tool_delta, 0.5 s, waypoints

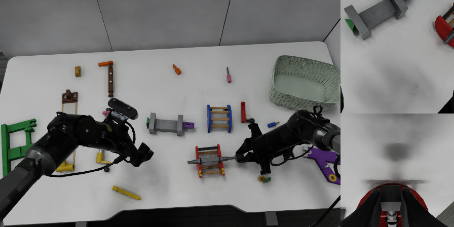R 195 806 245, -50 87 -6, 11 -1 -99, 18. L -106 694 246, 39 90 18, 76 -20 -62, 100. Camera 861, -2 90 43, 100 2 0

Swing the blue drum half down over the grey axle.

R500500500500500500482 L590521609563505464500
